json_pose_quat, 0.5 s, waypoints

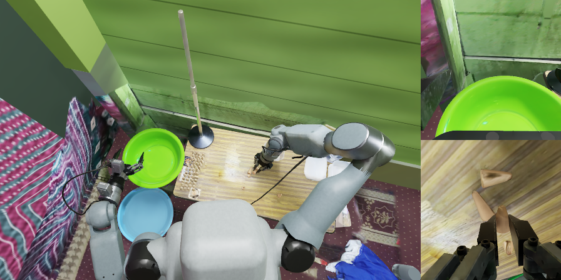R 332 -216 43, -21 25 -94, -75 -66 -1, 14. L 418 343 234, 93 -24 -28, -24 -97 2, 101. Camera 40 12 1210, 38 -1 -93, -7 -100 -2
{"right": {"position": [0.332, -0.216, 0.043], "rotation": [0.072, -0.900, 0.403, 0.150], "gripper": 0.014}, "left": {"position": [0.418, 0.343, 0.234], "rotation": [0.082, 0.795, -0.091, 0.595], "gripper": 0.101}}

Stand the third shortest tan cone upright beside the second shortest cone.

{"right": {"position": [0.325, -0.216, 0.045], "rotation": [0.078, -0.845, 0.510, 0.144], "gripper": 0.007}}
